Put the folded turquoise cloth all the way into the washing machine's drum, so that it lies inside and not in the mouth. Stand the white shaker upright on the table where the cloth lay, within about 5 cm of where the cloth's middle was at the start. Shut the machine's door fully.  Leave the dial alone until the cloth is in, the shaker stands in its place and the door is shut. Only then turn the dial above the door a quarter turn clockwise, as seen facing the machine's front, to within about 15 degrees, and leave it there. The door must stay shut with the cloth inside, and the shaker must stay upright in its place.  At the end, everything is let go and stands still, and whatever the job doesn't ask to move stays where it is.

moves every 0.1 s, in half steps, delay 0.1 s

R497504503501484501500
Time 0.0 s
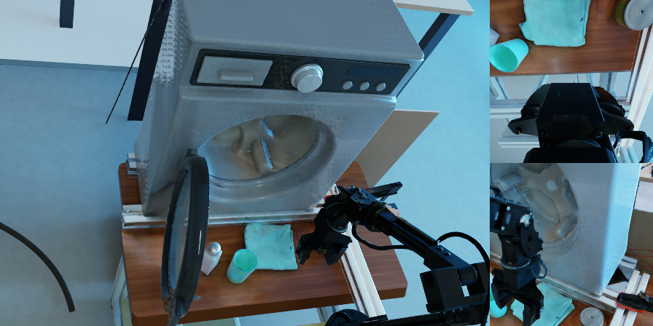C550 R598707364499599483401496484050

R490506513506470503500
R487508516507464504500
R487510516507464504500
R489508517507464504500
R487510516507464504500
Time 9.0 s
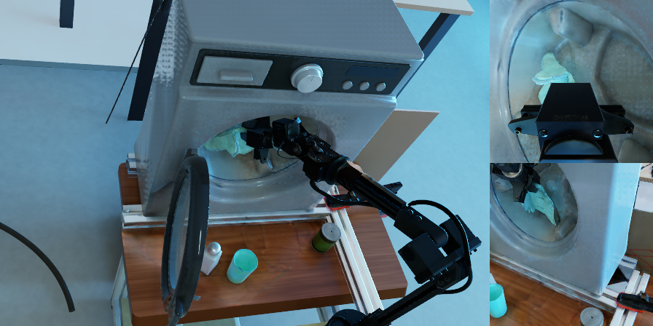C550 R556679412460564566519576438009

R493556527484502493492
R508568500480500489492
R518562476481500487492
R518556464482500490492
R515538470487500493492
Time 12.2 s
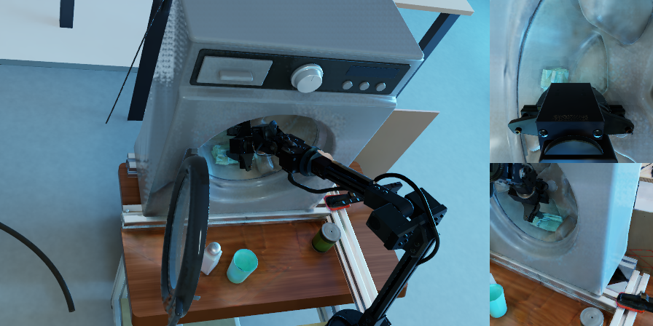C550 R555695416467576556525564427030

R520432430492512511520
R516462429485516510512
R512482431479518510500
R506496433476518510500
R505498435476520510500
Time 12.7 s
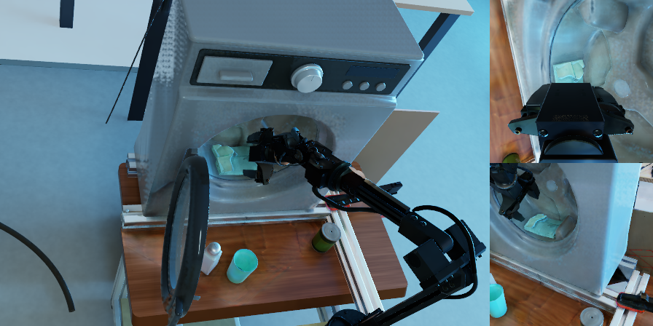C550 R561687400469582548507553415049

R501502442477522506500
R498506445477524503500
R492510451477522500500
R492512453477522497500
R488514461477524495500
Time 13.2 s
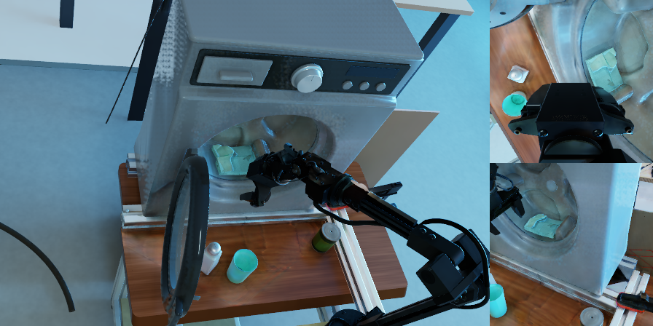C550 R561690387476591534483531406049

R485516463479524493500
R484520468479522493500
R481520470480522492500
R480522472479524490500
R478524471477522492500
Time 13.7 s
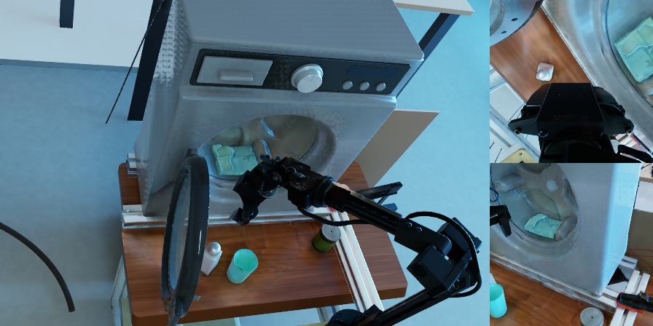C550 R559697378490598517462512408049

R478530471477522492500
R477536469477524492500
R481522479486514497500
R486520486494504500500
R489522489497504500500
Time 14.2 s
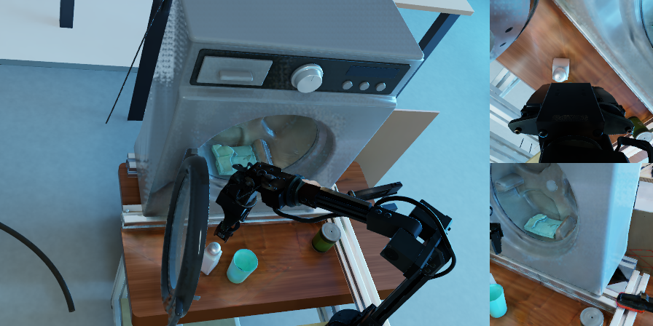C550 R556705373501600502448503415049

R487524487
R487520490499502504500
R490516490
R491514492499502501500
R491510492
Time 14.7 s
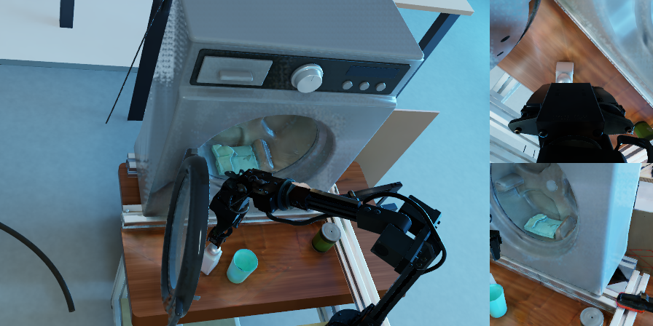C550 R554710372501600501446501416049

R491508492
R490508493499502504500
R491510492
R493506493
R493500496
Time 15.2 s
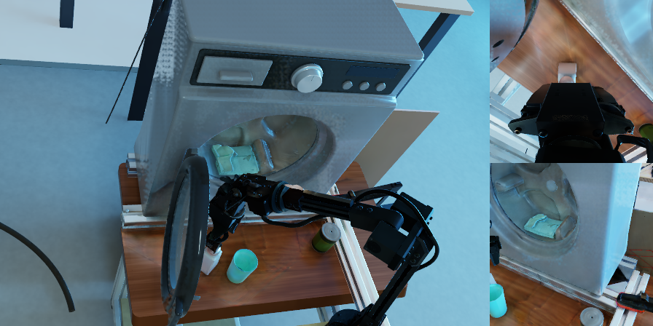C550 R553713371502600500445501417049

R494496497
R494496497
R493496496
R494496497
R496498496
R497498497
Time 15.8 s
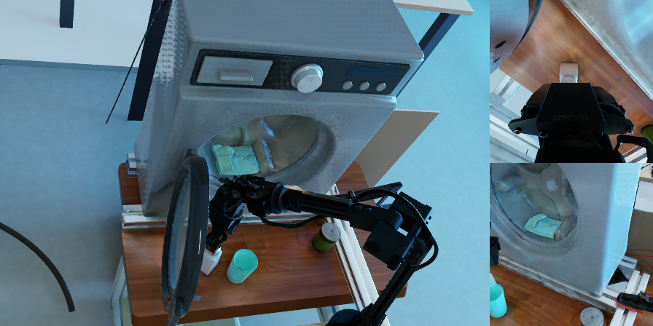C550 R553713371501600499445500417049

hold
hold
hold
R499524499
R500550497
R503554494
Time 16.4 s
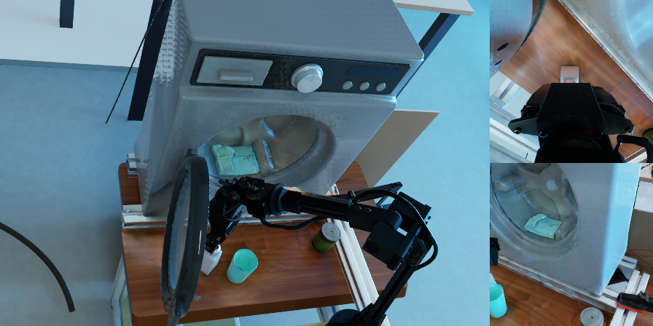C550 R552715371499600501445500417049

R504552493
R501536496
R503528497
R501514499500500500463
R501506499500500500463
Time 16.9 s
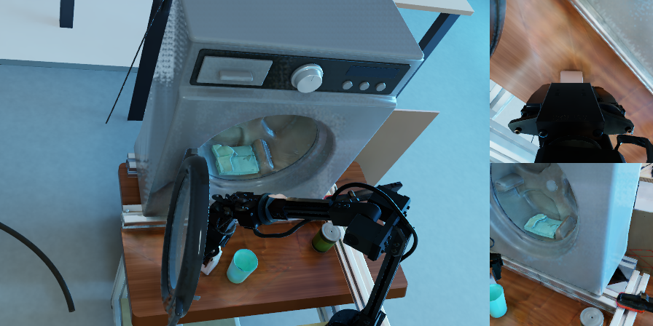C550 R552725370499600500445500417043

R501502501500500497476
R501502501500500497485
R501502499499500499486
R501502499500498500486
R501466501
R503432503
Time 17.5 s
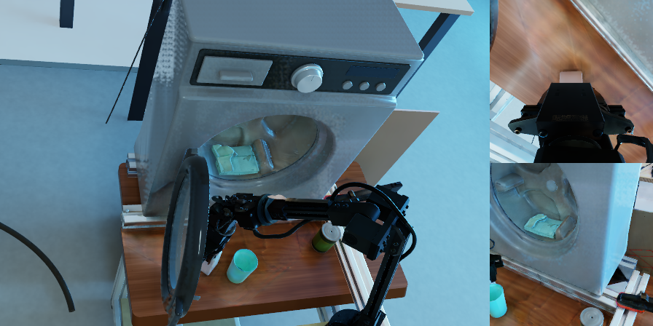C550 R553725369500600499444500417027

R510402513
R514386525
R509426520
R506470514
R503494506
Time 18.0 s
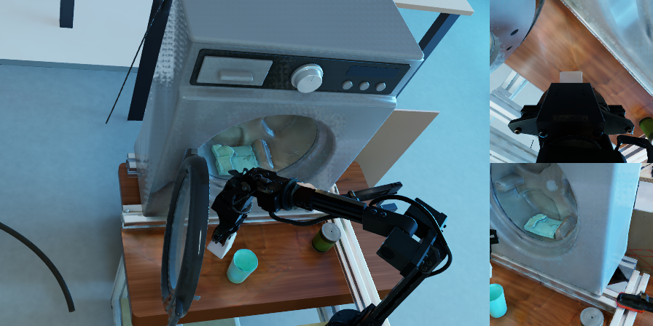C550 R554707370499600498443498418027

R504496504
R504496504
R504496504
R503496503
hold
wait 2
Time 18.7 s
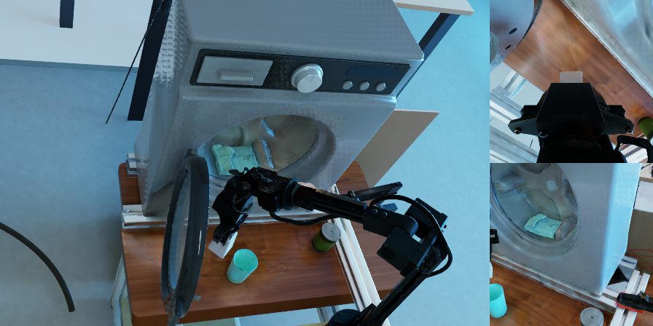C550 R555707370500600498444498417027

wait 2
R524496518500504500490
R548494533500506500490
R557492539499510499490
R560494530500508500490
R567504523
R565506522
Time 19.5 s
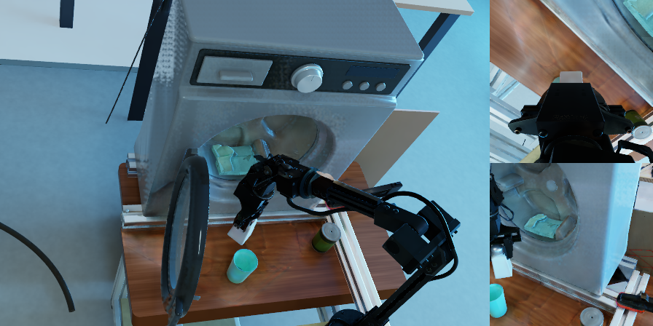C550 R566705378500600498441498419027

R562516519
R562526516
R557526514
R538538507
R520548503
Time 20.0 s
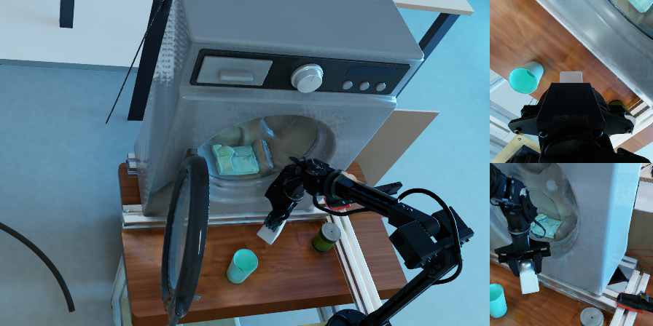C550 R581710383500600499441499419027

R514548500
R511542497
R508532497
R506526497
R501522499
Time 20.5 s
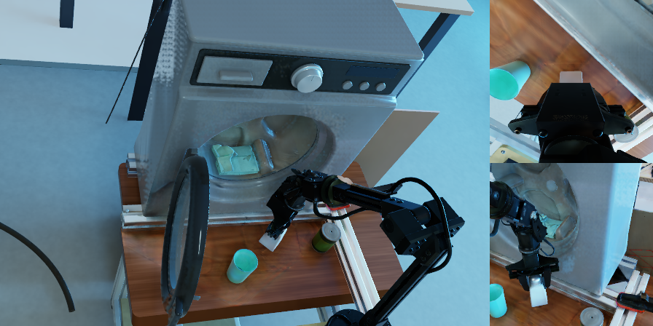C550 R584718384501600500442500419028

R500520497
R500518497
R500518497
R500518497
R499518496
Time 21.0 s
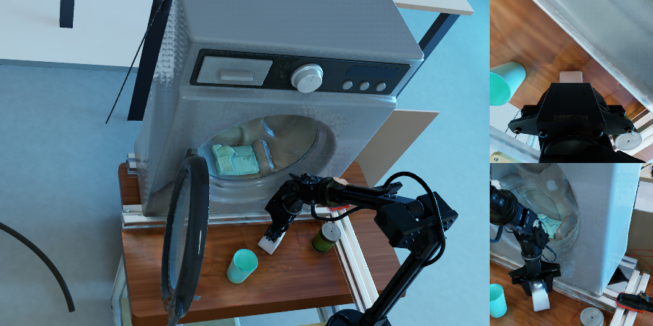C550 R585722384501600500442501418028

R499512496499504501521
R500506497499504501521
R500504497500504503515
R497504497
R497502497
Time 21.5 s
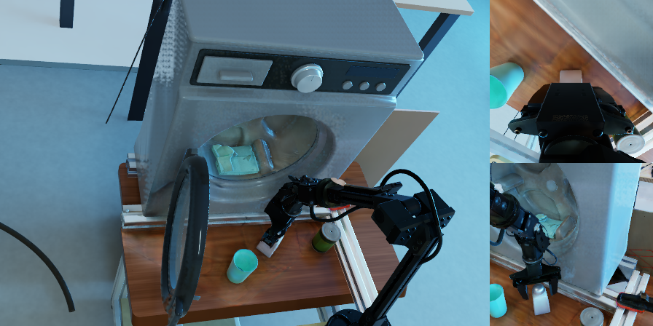C550 R585724384501600500442500418047

R497502497
hold
hold
hold
hold
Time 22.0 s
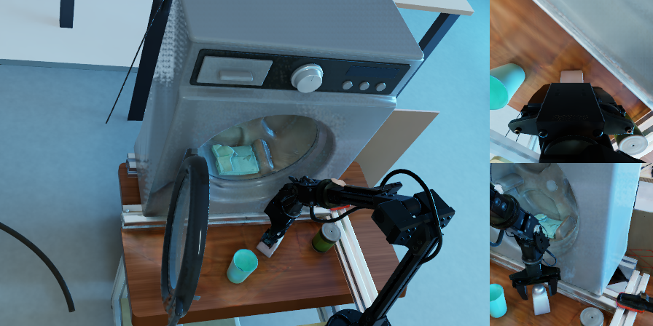C550 R585724384500600500441500419047

hold
R499454499
R499406496
R487380490504496501460
R477380486507496504460
R464390468509492508467
R453400454510488510487
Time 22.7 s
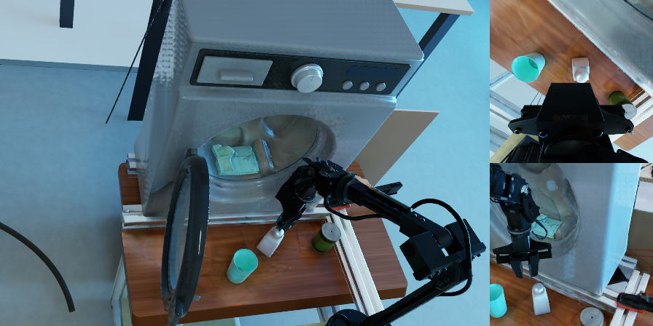C550 R583703379498600497441497420007

R447402445510486510500
R446402447510486513500
R444402445510484513500
R446404444509486511500
R447404443509486511500
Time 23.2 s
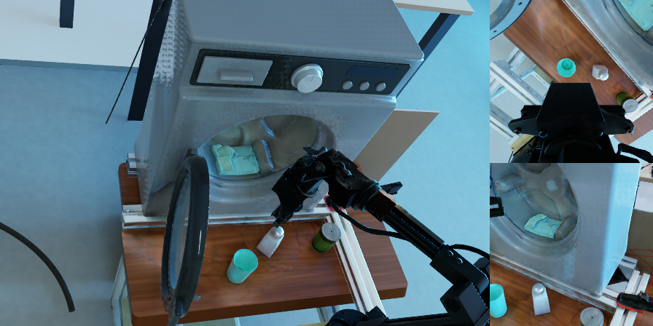C550 R570680367489599504449498414000

R447404443510486513500
R447404443510486513500
R448404441509486511500
R443410447510486510500
R433416448510484510500
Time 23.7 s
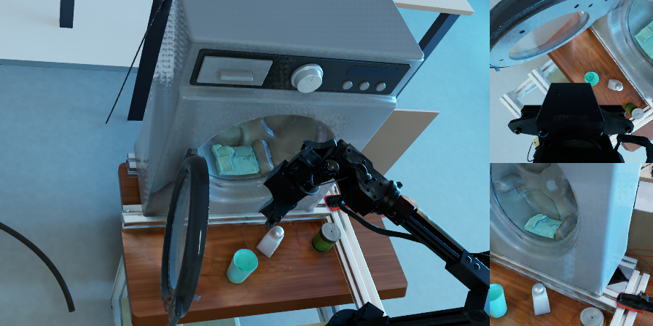C550 R556657352476597507458497409000

R429444464506486503500
R429468478504488499500
R431480488503492497500
R455488492503496497500
R455494498503496497500
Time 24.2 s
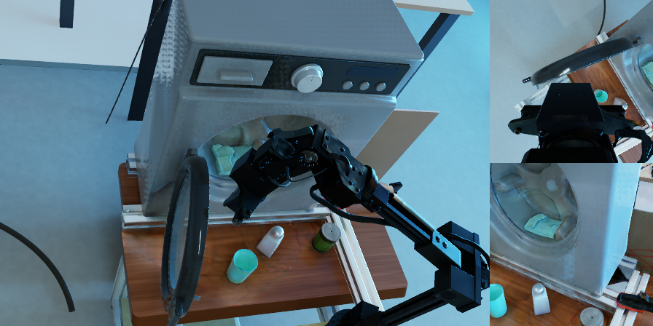C550 R539645345472596507468497405000

R441496498501494496500
R426500498501492493500
R450504499501494493500
R458518500503496497500
R450532499503496497500
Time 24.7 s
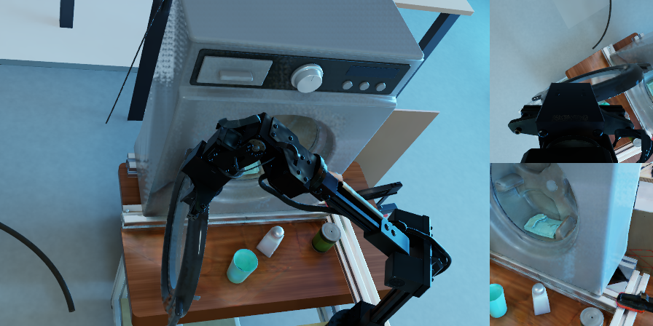C550 R526646344475597505472497404000

R448532499503494497500
R492540500501498496500
R540540500
R562530499503504500500
R568508502504506501500
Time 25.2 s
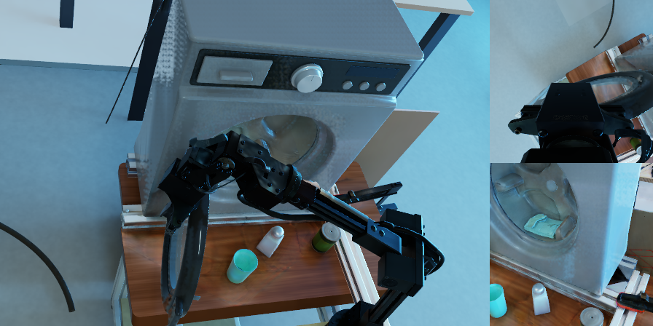C550 R523655343476597505473498404000

R574502505501508499500
R579498508501510499500
R555496509503508500500
R552496515501512501500
R562498522501520501500
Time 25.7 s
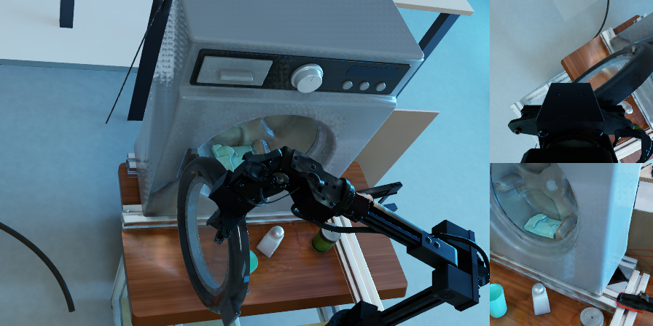C550 R538656343476597506469499405000

R577498530501524499500
R550496521503516500500
R547498526503520500500
R557498536503528500500
R560498539503530500500
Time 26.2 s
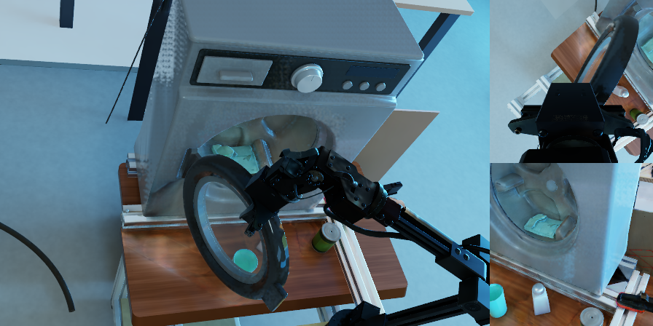C550 R551656349477597510455498411000

R556498543509530508500
R556498552513534513500
R554498559517536517500
R547500557521534518500
R543500559523534517500
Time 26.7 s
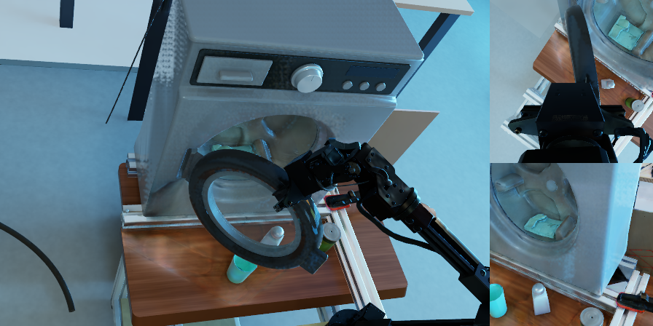C550 R562656361470593524433498425000

R540500559524534515500
R535500565524532515500
R532500565526530514500
R526502565527528512500
R520502556524522510500
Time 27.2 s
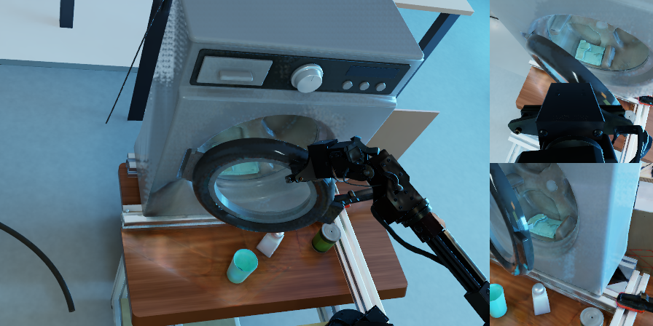C550 R569657376465580549417498445000

R517500545518516507500
R513500538514512506500
R510502532511510503500
R507502527508510500500
R506504523507508499500
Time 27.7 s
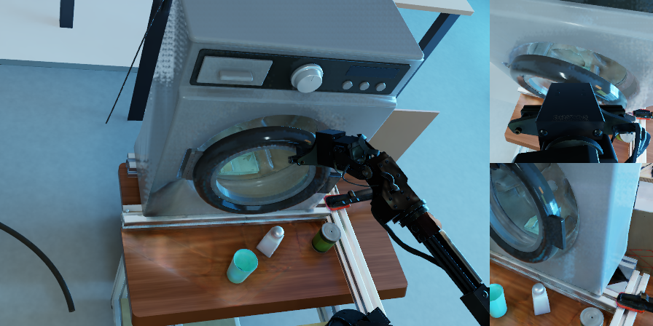C550 R571656385465569564411498454000

R503502520507506499500
R504502518506504500500
R506502517506504500500
R506502517506506500500
R503502514504504499500
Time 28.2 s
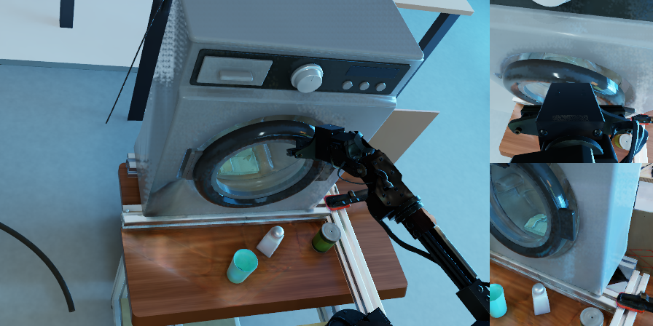C550 R571656389467566568409498458000

R504502513
R503502511
R503502511
R503502511
R503502511
R503502511
R503502511
R503502511
R503502511
R503502511
R503502511
R503502511
R503502511
R503486494518498493540
R503470480532492487540
R501458473539490485540
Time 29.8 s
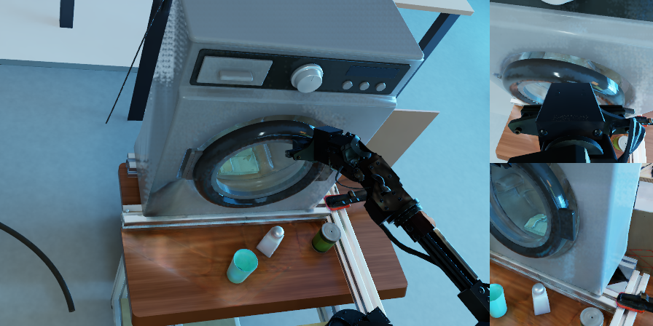C550 R571656389468562572410503457020

R498454470538490487520
R490454473537490485507
R490454485535494484500
R489454494535498481500
R490452499535500481500
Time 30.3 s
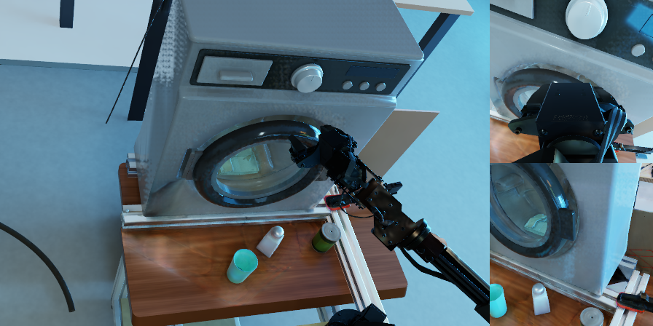C550 R571645385471540587414529458049

R487452502535500481500
R486450503534500483500
R486450506534500483500
R487452507535502481500
R490466513525502486500
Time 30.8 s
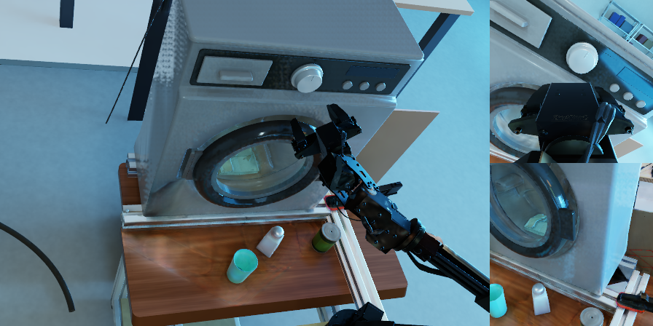C550 R568634386475516596421553470049

R489480517517502491500
R495484520514502494500
R495486517510500496500
R499486516510502496500
R499486513510502496500
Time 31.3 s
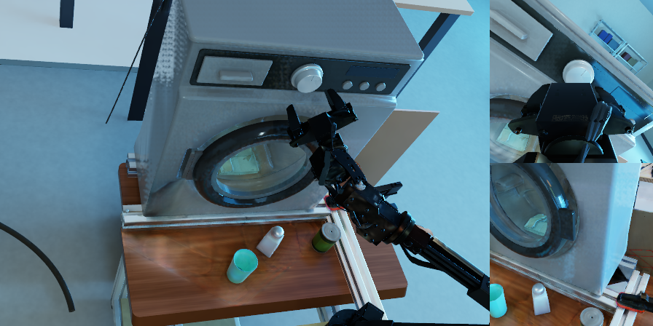C550 R566631389476507597425561477049

R499488513510502496500
R497486514510502496500
R499488510507500499500
R499490504
R501492501
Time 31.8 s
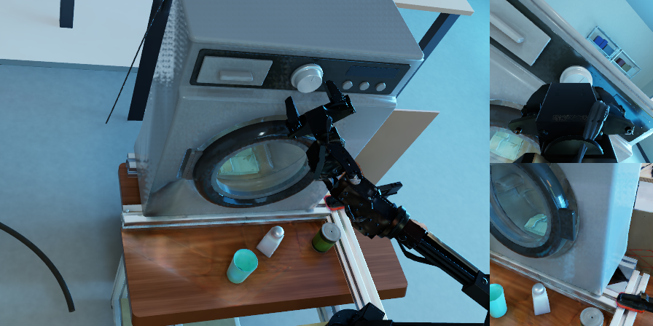C550 R565629391476503597426564480049

R501492501
R501494501
R501494501
R500496500
R500496500
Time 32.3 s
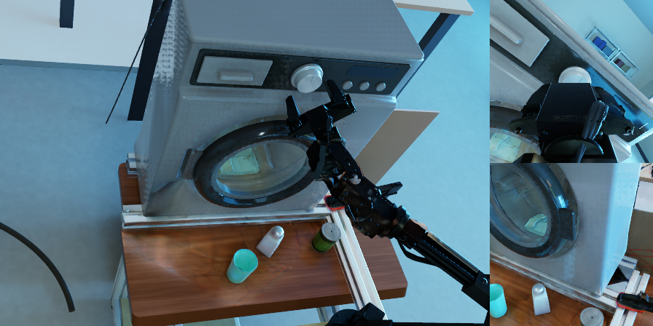C550 R565629391476502597426564481049

hold
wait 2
R500498508
R497498514
R499498516
R499500510
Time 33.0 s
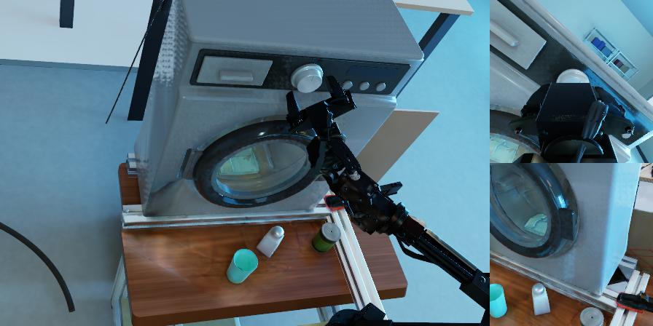C550 R565628393476501597426564481049

R500500508
R497500511
R497500514
R499500513
R500502508499500499481
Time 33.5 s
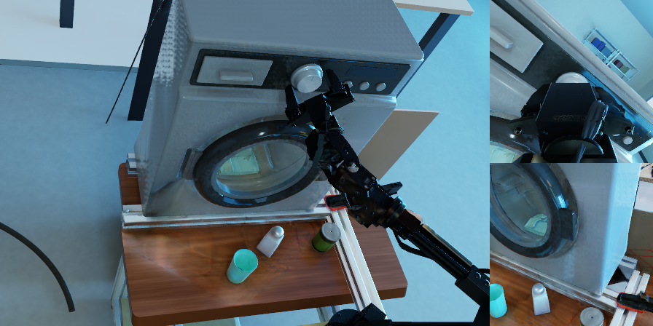C550 R564628396476501597426564481049

R500502503500500500481
R500502500500500500484
R499502501499500499484
R499500501500500500484
R500502500491500544490
